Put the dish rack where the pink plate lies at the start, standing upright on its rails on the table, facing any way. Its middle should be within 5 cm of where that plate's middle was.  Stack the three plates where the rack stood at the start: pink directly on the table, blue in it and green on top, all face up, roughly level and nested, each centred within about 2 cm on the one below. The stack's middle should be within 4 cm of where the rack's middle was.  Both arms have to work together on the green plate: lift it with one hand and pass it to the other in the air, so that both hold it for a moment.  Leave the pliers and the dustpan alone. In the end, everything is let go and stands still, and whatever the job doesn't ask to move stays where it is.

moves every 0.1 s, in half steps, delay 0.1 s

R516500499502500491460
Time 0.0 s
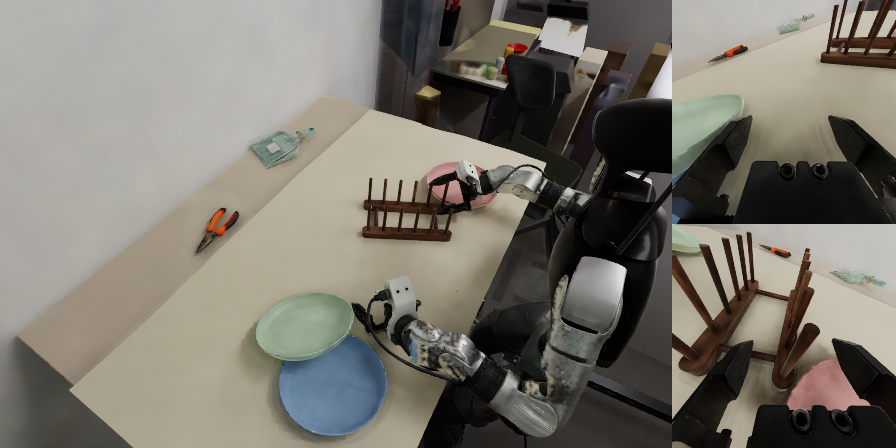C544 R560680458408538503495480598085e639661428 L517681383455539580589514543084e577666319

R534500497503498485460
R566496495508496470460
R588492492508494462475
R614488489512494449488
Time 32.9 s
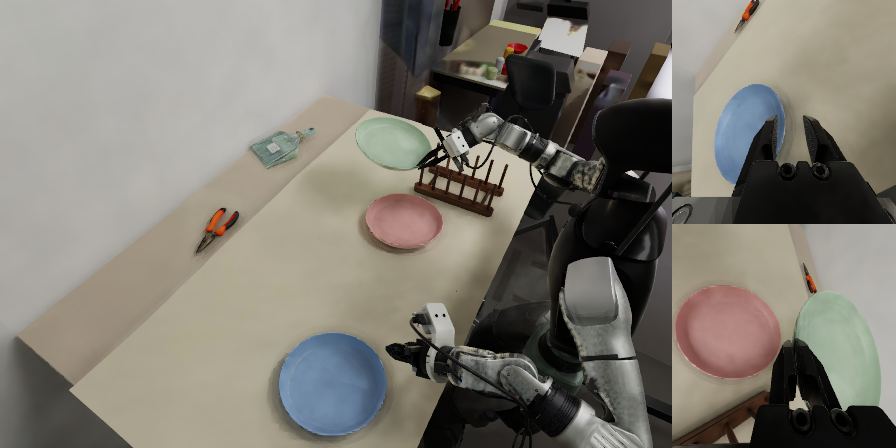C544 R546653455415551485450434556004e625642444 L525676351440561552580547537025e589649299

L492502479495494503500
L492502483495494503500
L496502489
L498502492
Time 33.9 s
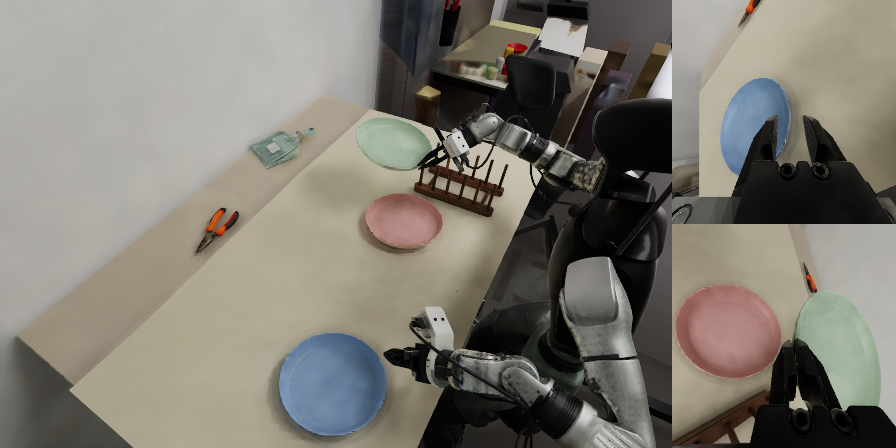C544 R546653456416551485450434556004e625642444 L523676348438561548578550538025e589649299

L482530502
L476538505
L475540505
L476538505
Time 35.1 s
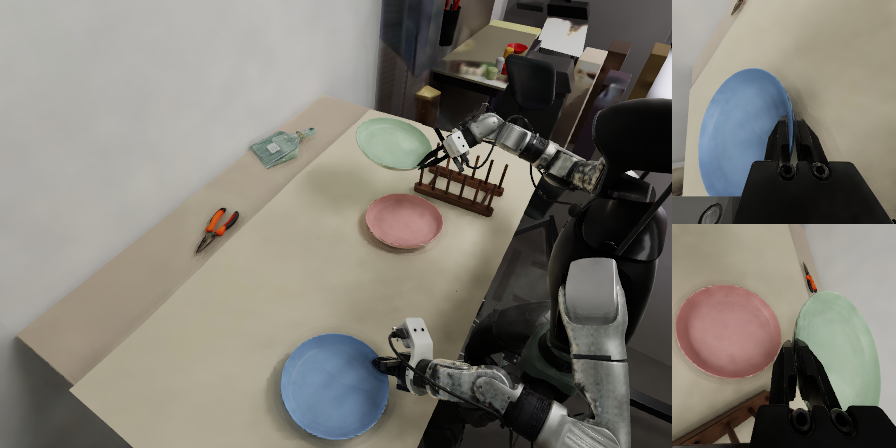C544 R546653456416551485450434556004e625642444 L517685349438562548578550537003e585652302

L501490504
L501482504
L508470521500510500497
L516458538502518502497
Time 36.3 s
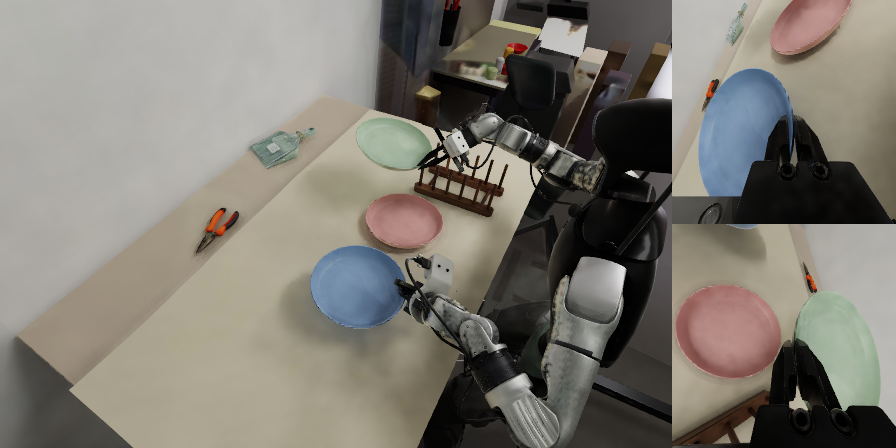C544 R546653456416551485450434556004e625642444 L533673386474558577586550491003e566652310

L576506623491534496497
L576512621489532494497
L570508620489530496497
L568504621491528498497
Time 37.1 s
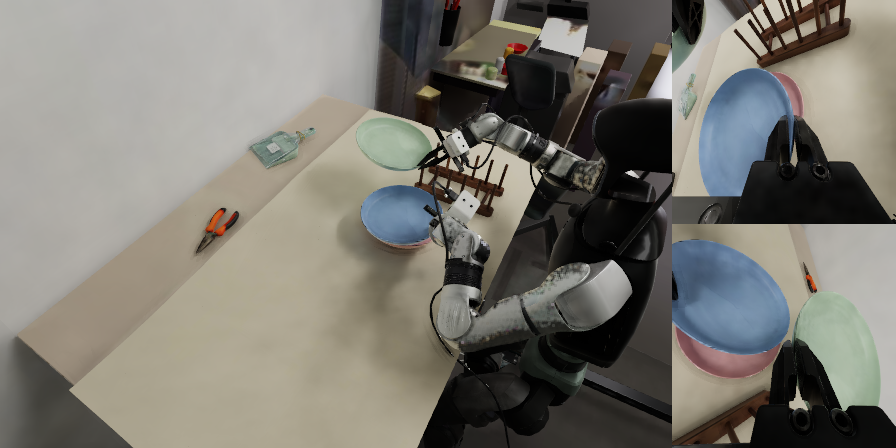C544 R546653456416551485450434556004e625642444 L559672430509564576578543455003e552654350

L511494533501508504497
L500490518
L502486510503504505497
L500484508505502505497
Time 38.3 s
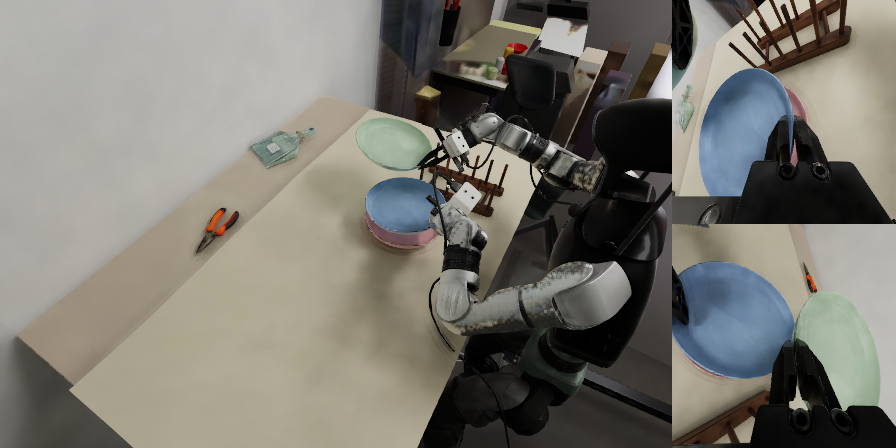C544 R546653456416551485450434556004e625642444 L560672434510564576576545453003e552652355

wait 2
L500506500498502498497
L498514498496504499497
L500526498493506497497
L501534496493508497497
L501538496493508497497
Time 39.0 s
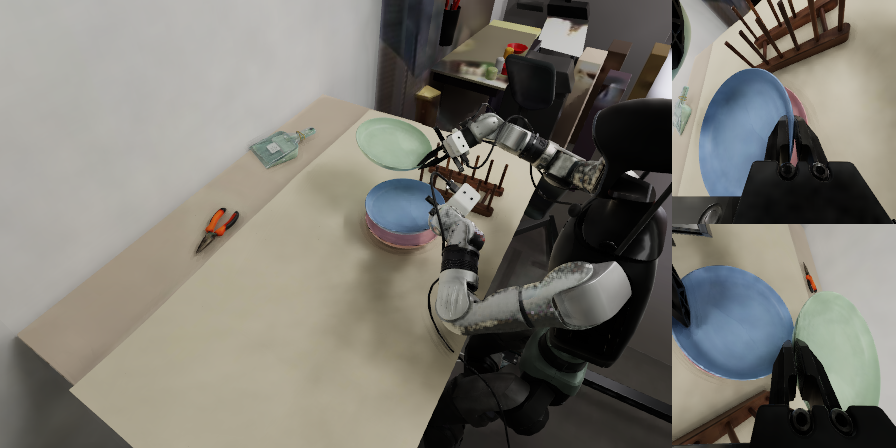C544 R546653456416551485450434556004e625642444 L560673434511565575575544450003e552652355

L503540495493508497497
L501532496495504497497
L501524496
L499514496498500498514
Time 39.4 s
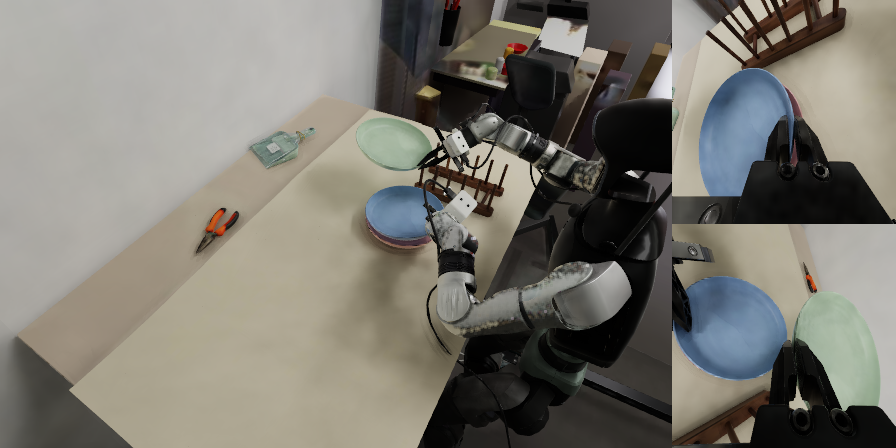C544 R546653456416551485450434556004e625642444 L560679434515567573573542446003e552653355

L498508498498500498513
L498506498498500498509
L496504499
L499494494
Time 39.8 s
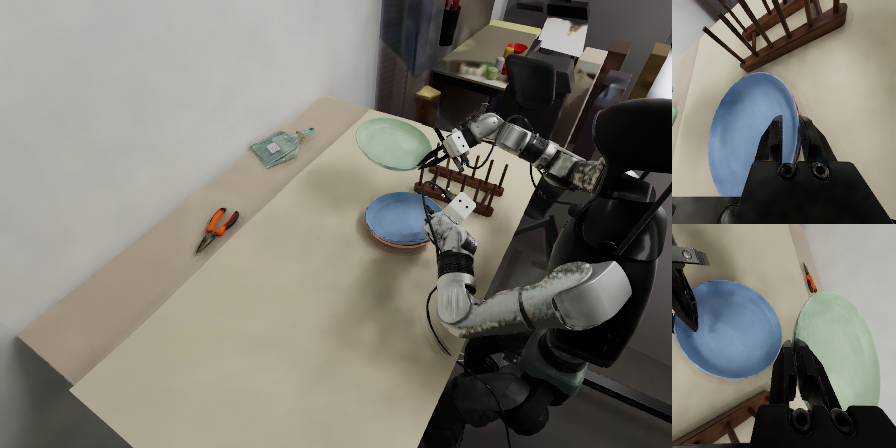C544 R546653456416551485450434556004e626642444 L559679434515567573573542446015e552653354

L500486490
R508504488498500498498 L499474476501496494500
R518508476496498499498 L494468462502492491500
R527516452491498496498 L483470438507484482540
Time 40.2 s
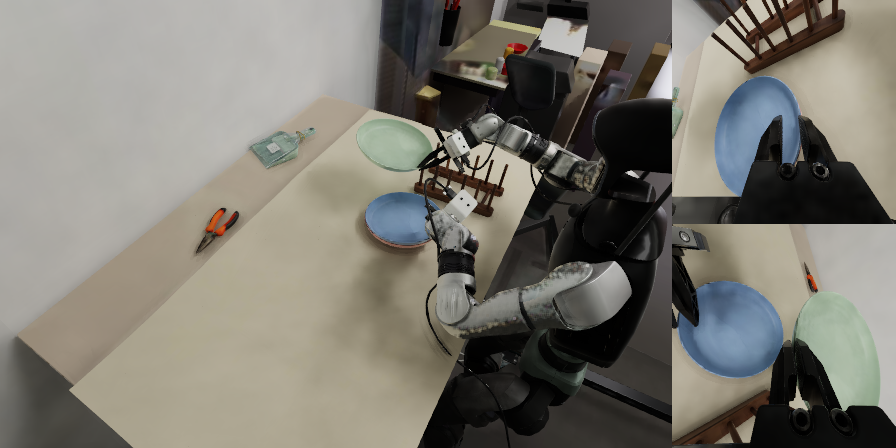C544 R548654454416552484449436557004e628643443 L558675431513566574574543449015e552654350

R531520434489498496498 L474474424509478476540
R529534412488498490498 L454482407516468468540
R527544401489498484498 L443484401521462465535
R513548405490500480498 L437488401525456462523
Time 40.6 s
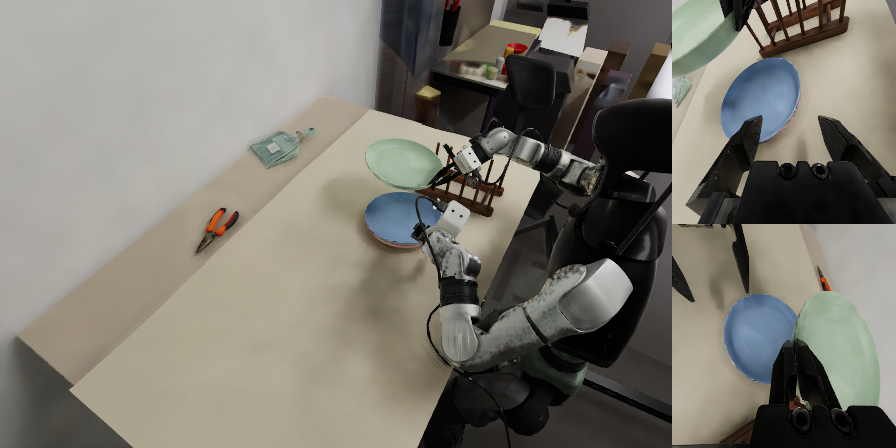C544 R553660441419556480445442561004e633646441 L550674415508559580589533468074e555657336

R506556411489498476498 L434484407527454462509
R501552434492500479498 L442480424525450462500
R501542453496500482498 L450482437523450461500
R501524475500500490498 L468486455518450458500
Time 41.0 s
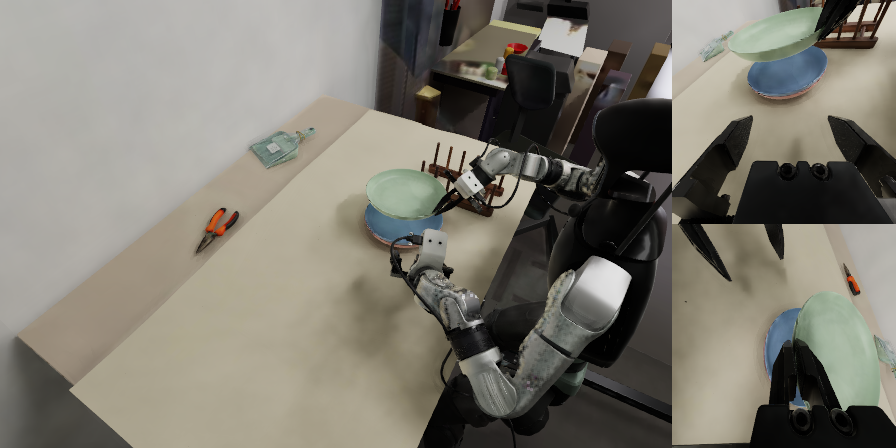C544 R554667429426563476439453563004e632649440 L540672402495548588599517496083e563661324

R500512488 L481494465513450454500
R499506496 L493496475508456458500
R498504498 L501504477504462460500
L505508483502472469500
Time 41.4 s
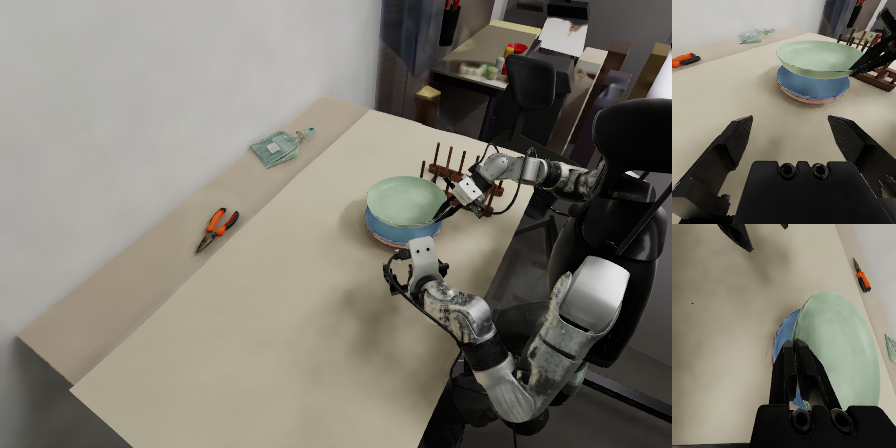C544 R554669427428565476437455564004e630649440 L534668396476542588595491531083e570666325

L507512486499480476500
L511512492499492484500
L514512497498500490500
L516510501497506495500
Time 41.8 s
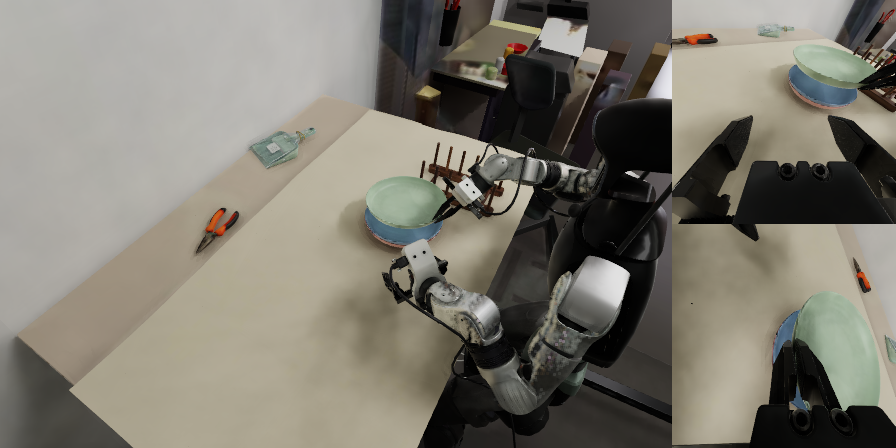C544 R554669426428565476437454563004e630649440 L533668394469543585590483541083e572668329

L517510503497506495500
L519512502499506494500
L517512503499506494500
L515508503499506496500
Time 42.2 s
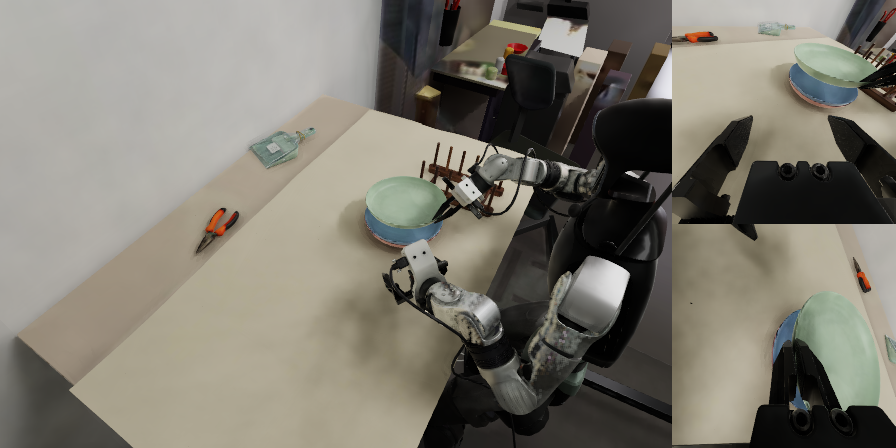C544 R554669427428565476437454563004e630649440 L534669394470544585590482541083e573668329

L509504504
L504504501
hold
hold
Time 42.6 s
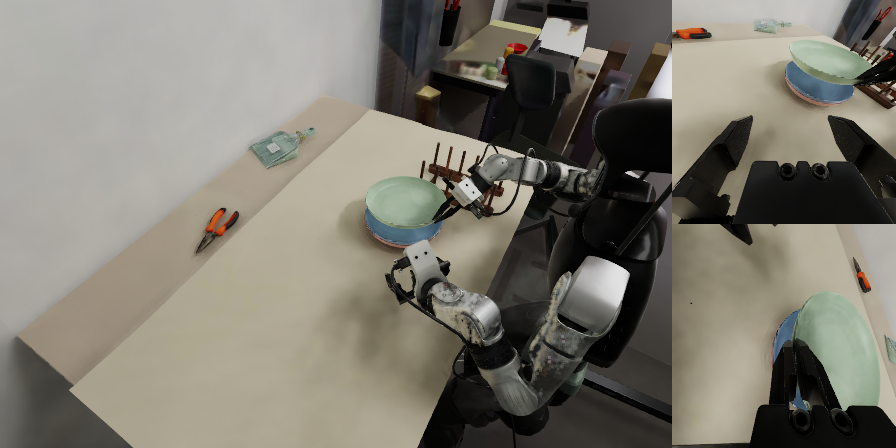C544 R554669427428565476437454563004e630649440 L535669395472544585590481539083e573668328

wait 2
R500506500
R500514500
R500526502
R502536502
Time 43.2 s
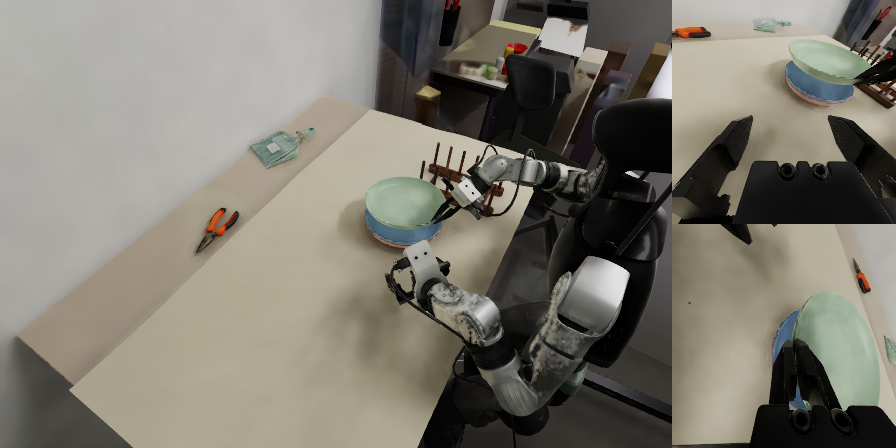C544 R553670427428565476437454563004e630650440 L535670395473544585590481539083e573668328

R500538502
R500538500500500502498
R500530500
R502522500
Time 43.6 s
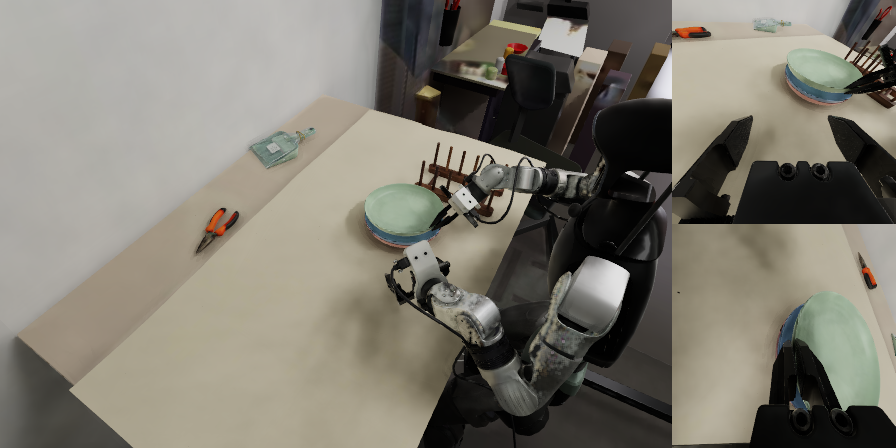C544 R553677427427565476438454563004e632652438 L535670395473544585590481539083e573668328

R502510500500500500514
R502506500500500498514
R502502500500500498510
R500500502
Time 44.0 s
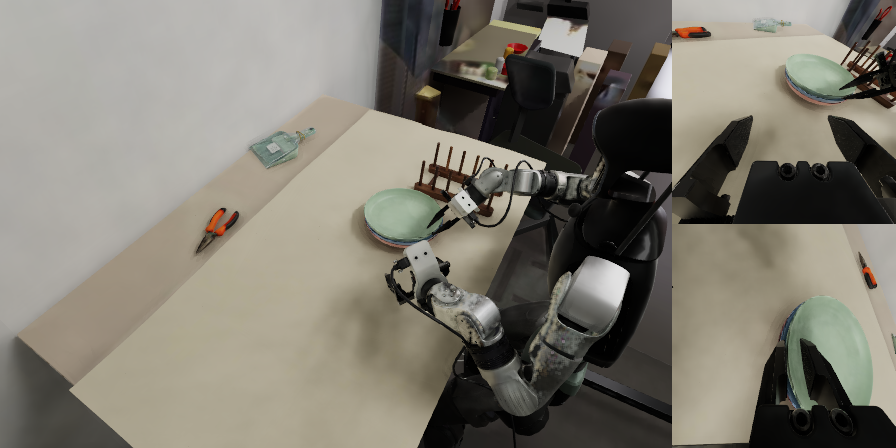C544 R553678427427564476438453563015e632652438 L535670395473544585590481539083e573668328

hold
hold
hold
hold
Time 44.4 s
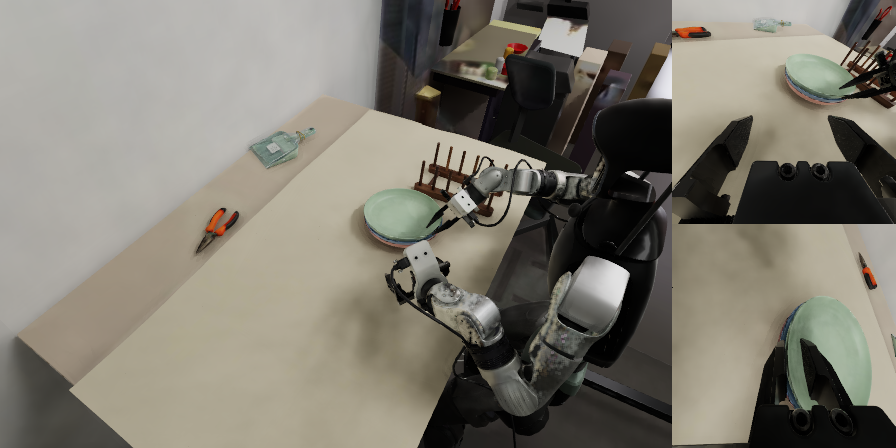C544 R553678427427564476438453563016e632652438 L535670395473544585590481539083e573668328

R508492500
R514484499
R515458495497500505500
R516440489496500509500
R507424484493500516540
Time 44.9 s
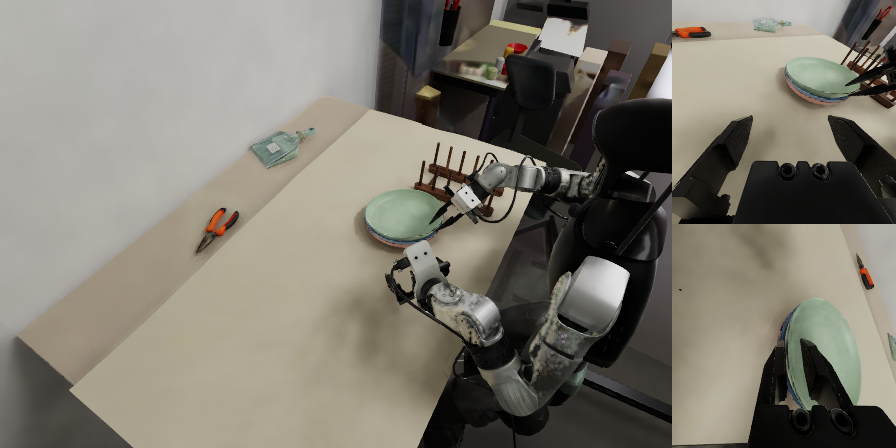C544 R555673427426564477439452563016e633651438 L535670395473544585590481539083e573668328

R500418482492500520540
R492430481489500518540
R488442482491500518535
R492468489494500511522
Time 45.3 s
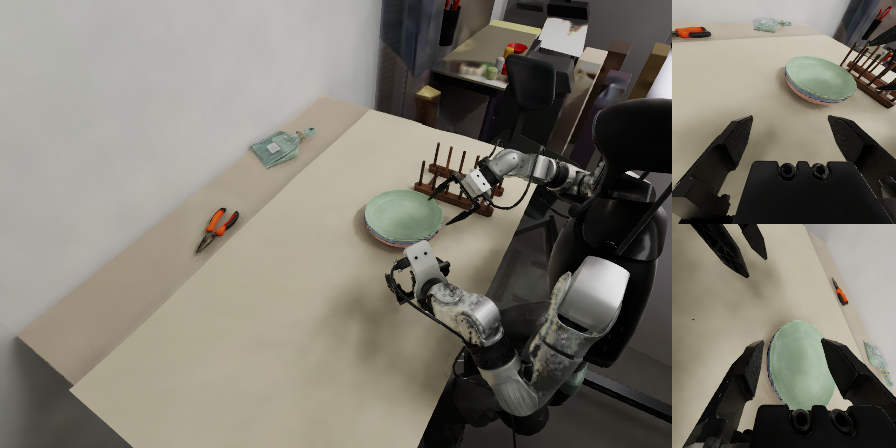C544 R553659424419553474445448565075e633650439 L535670395473544585590481539083e573668328

R497488496497500505509
hold
hold
hold
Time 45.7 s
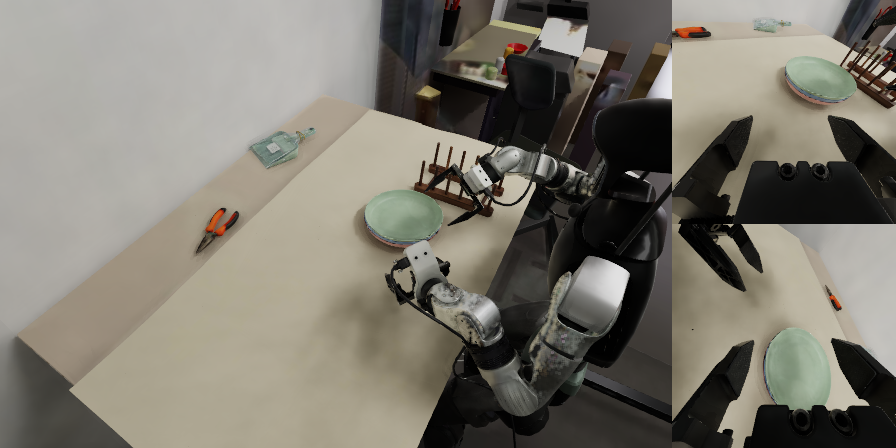C544 R553657424418551474447447566083e632651439 L535670395473544585590481539083e573668328

hold
hold
hold
hold
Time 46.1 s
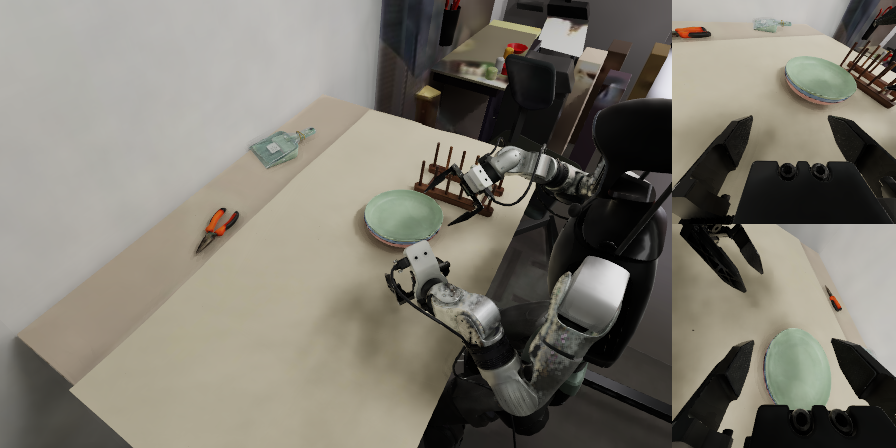C544 R553657424418550473446447566083e632651439 L535670395473544585590481539083e573668328

hold
hold
hold
hold
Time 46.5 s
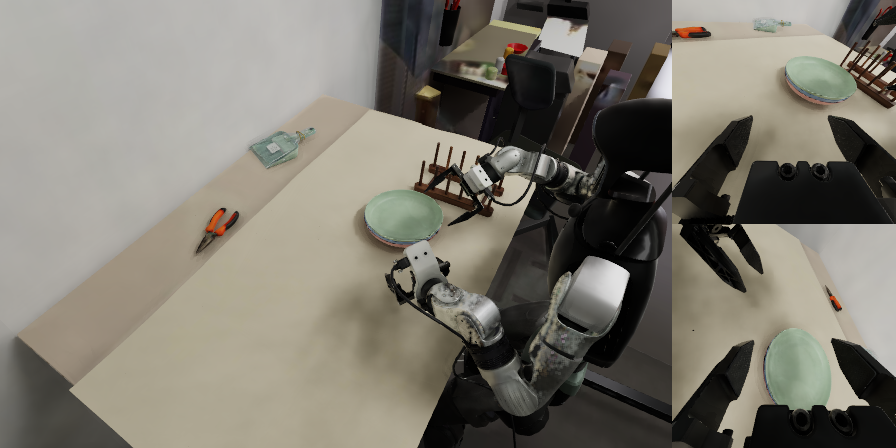C544 R553657424418550473446447566083e632651439 L535670395473544585590481539083e573668328

hold
hold
hold
hold
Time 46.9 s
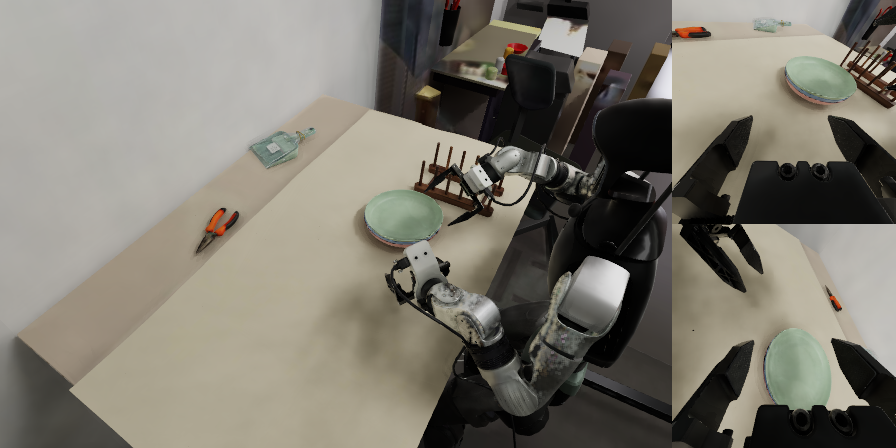C544 R553657424418550473446447566083e632651439 L535670395473544585590481539083e573668328

done
